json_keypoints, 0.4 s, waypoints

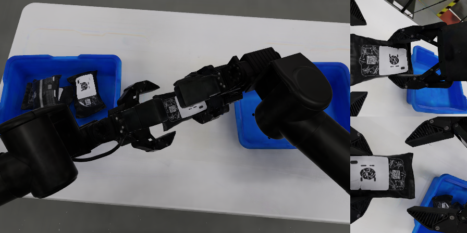R 455 8 152, 9 42 -90, 87 42 28, 66. L 426 64 167, 53 -53 -66, -84 -41 -35, 103. Camera 142 24 883, 35 3 -94, 8 -100 0
{"right": {"points": [444.6, -42.0, 260.1, 417.9, -9.4, 139.8, 492.1, 26.2, 163.5]}, "left": {"points": [362.4, 127.0, 246.2, 374.0, 38.3, 145.3, 477.8, 88.8, 187.8]}}

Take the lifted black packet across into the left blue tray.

{"right": {"points": [444.6, -41.9, 260.1, 424.5, -6.1, 142.0, 485.4, 23.1, 161.4]}, "left": {"points": [370.4, 118.6, 234.6, 399.0, 38.3, 140.6, 468.7, 72.2, 169.0]}}
